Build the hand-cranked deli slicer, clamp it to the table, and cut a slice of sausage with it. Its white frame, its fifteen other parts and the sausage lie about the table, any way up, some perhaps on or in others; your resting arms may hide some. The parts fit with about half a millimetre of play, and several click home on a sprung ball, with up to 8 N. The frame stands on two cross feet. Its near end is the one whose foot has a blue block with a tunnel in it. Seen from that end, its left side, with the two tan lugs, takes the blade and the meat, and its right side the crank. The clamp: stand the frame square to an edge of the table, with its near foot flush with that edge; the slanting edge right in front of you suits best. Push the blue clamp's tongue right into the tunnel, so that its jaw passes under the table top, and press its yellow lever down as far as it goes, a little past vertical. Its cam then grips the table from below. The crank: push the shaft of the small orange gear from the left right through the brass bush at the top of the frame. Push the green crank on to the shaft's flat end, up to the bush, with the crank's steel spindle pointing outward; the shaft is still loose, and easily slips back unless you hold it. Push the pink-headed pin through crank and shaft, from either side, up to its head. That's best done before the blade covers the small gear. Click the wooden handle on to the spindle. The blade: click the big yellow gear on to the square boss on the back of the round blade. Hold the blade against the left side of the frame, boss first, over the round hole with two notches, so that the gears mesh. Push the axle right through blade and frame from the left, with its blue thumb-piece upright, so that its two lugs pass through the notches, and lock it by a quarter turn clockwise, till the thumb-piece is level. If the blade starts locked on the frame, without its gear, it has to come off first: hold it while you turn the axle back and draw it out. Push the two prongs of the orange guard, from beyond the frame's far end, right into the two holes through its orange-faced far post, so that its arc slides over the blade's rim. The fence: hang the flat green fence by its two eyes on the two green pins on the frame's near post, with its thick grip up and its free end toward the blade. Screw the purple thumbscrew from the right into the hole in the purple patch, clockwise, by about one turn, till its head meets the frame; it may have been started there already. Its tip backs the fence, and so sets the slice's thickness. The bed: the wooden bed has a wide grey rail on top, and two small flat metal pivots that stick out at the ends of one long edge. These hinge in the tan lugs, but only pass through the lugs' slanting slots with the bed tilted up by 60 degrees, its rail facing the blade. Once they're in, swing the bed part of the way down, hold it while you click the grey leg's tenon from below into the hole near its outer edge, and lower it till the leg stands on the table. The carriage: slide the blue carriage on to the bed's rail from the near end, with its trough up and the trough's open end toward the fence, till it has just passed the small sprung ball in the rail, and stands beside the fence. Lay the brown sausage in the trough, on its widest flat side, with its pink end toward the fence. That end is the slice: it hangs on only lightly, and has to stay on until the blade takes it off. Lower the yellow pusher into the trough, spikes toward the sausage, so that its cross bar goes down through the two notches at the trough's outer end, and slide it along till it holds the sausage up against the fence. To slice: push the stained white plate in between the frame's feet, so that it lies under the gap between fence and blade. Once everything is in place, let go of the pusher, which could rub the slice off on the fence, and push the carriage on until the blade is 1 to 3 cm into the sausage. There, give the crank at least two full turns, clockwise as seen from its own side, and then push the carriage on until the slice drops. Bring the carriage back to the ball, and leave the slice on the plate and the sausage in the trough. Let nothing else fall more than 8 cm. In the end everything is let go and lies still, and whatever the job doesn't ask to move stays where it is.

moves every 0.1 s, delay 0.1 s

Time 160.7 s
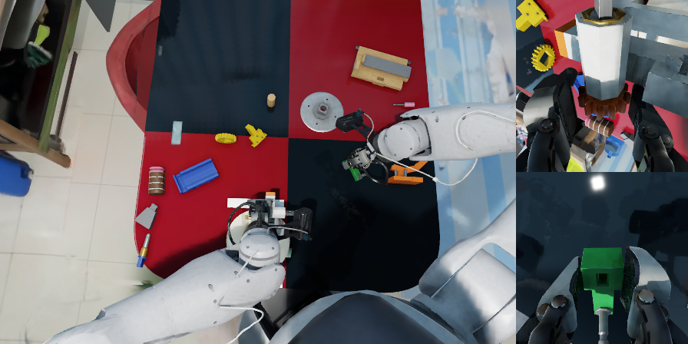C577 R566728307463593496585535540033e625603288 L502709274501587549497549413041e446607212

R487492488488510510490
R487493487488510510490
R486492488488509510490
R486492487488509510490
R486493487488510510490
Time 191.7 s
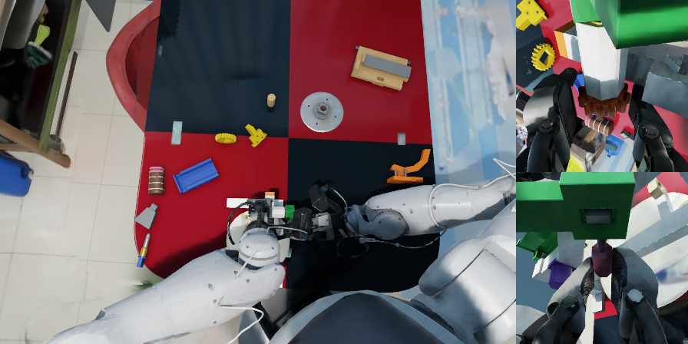C577 R519717260402516485501573568014e638651274 L502709274500587549497549413042e446606212

R500496505
R500496505
R500495506
R500494508
R500495506
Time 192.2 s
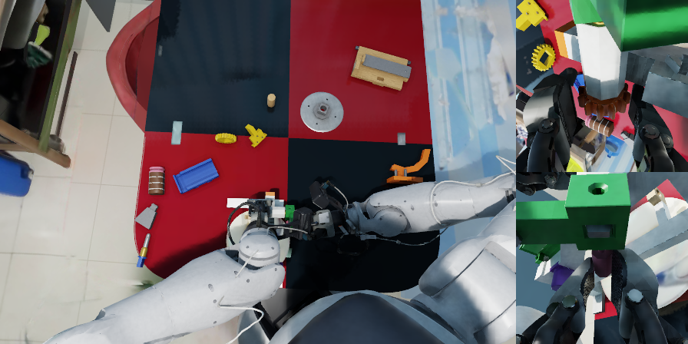C577 R519715261402516485501573568014e638649275 L502709274500587549497549413042e446607212

R500496506
R500495506
R500495506
R499494508
R500500500500500500490
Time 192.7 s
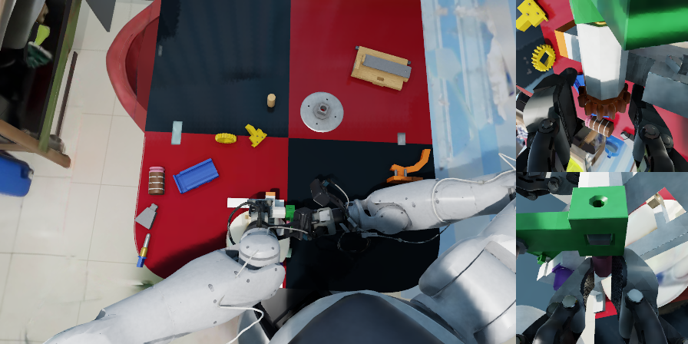C577 R520715262403517484501574568014e638648276 L502709274501587549497549413042e446607212

hold
hold
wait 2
R500500502
R500499503
R499498505501500501490
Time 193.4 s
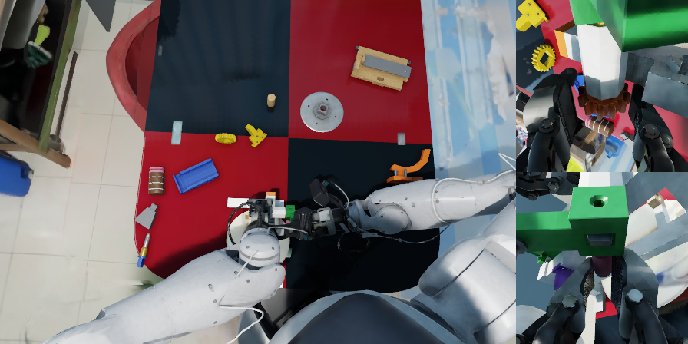C577 R520715262403516484501574568014e638648276 L502709274501587549497549413042e446607212

R500497507
R499495508
R499495508
R500500500500500500490
hold
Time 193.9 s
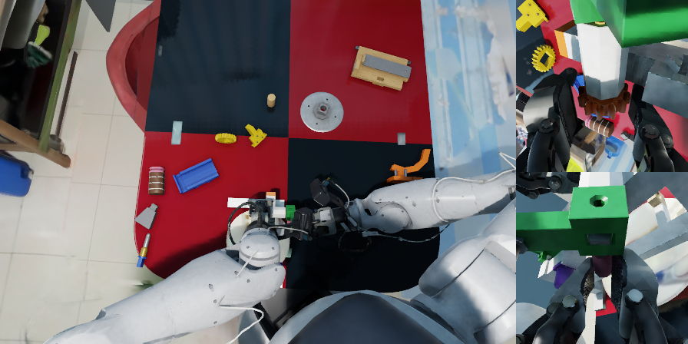C577 R520715262403517483501574568014e638647276 L502709274501587549497549413042e446607212

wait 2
R499500502502500500490
R499501503503500500490
R498500504502501501490
R498500504501502502490
R498499503500503502490
